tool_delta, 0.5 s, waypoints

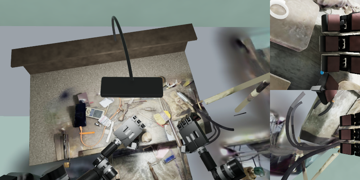R 319 1372 384, -52 80 30, 37 -11 92, 63, tips -26 91 162, -21 154 180, -26 178 157, -24 197 129. L 8 1448 401, 85 52 -12, -5 -15 -99, 5, tips -18 -101 154, -32 -101 124, -39 -121 101, -37 -138 75. Camera 1452, 0 90 43, 100 1 0

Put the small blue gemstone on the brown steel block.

R500500500501501501499t501500500i500500500m500500500r500500500 L499502497500500500499t500500500i500501499m500500500r500500500
